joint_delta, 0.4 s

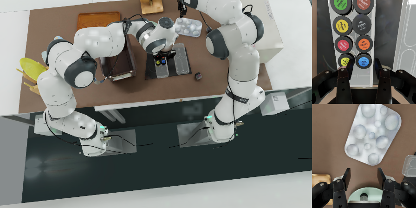R joints 23 28 -11 -84 7 112 97, 670 -231 125, 0 0 -100, -100 -8 0, 57. L joints -31 22 -30 -107 15 127 -66, 376 -90 53, 1 0 -100, 3 -100 0, 46. Camera -209 7 1086, 28 -2 -96, -10 -99 -1

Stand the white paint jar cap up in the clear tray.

R500500500500500500500501 L510477493502480477516499
